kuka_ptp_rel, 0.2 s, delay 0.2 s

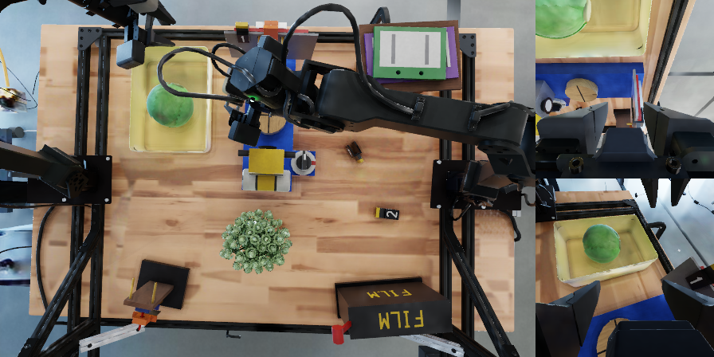R joints -15 115 98 -27 9 -5, 173 68 190, 34 65 -68, 93 -32 16, 66. L joints 59 96 87 -62 29 56, 278 197 199, 0 -55 -84, 100 -2 1, 37. Camera -14 -5 737, 3 2 -100, 2 -100 -2

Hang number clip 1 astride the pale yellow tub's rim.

R: PTP_REL {A1 -0.06, A2 -1.33, A3 -1.94, A4 0.90, A5 -0.17, A6 1.33}
R: GRIP(66.4)
L: PTP_REL {A1 -1.06, A2 1.81, A3 2.78, A4 -0.15, A5 -0.13, A6 -1.24}
L: GRIP(28.1)
